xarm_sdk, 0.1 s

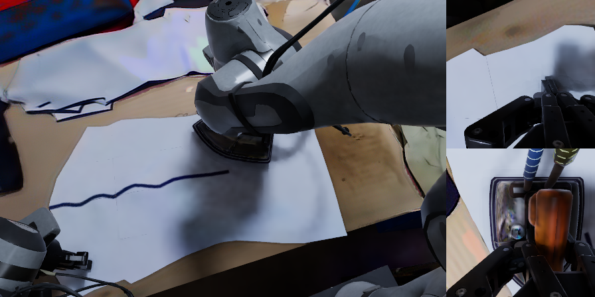R 483 -161 123, -7 -12 -99, -87 49 0, 32. L 306 290 15, -16 -32 -93, 30 88 -36, 0. Camera 135 23 857, 37 -13 -92, -34 -94 0
right.set_servo_cartesian([482.6, -160.5, 122.6, 179.8, -8.3, -119.6])
right.set_gripper_position(307)
left.set_servo_cartesian([306.1, 289.8, 15.1, -159.1, -2.7, 160.2])
left.set_gripper_position(0)

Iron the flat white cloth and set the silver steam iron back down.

right.set_servo_cartesian([492.7, -102.8, 134.4, 180.3, -8.0, -117.6])
right.set_gripper_position(0)
left.set_servo_cartesian([305.2, 290.5, 11.1, -159.7, -3.3, 160.1])
